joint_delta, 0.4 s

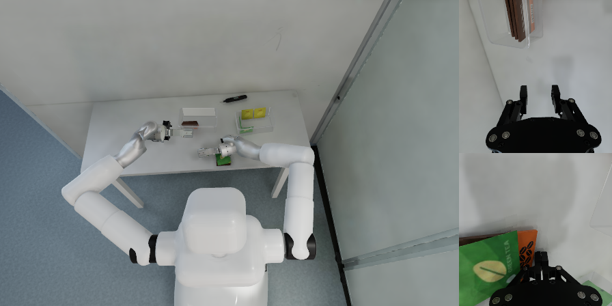R joints 93 9 -121 -75 37 40 18, 562 -4 11, 52 14 -84, 81 23 54, 0. L joints -99 54 99 -97 -5 37 -55, 566 251 170, 56 -5 -83, -82 7 -56, 31. Camera -126 -22 1251, 46 -1 -89, -2 -100 0

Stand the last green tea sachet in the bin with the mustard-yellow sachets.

R505538512395514557458500 L500500500500500500500499
